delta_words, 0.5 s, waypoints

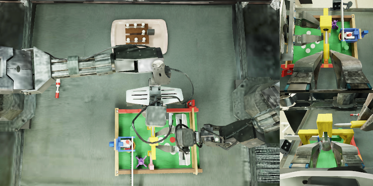R 59 734 -17, -91 41 -6, -5 3 100, 21. L 50 679 50, 1 81 -58, -100 0 -1, 11. Camera 858, 2 98 18, 100 -2 0

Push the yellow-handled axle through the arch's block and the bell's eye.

R right 0 tipaway 0 close 21 L near 7 tipaway 0 close 11
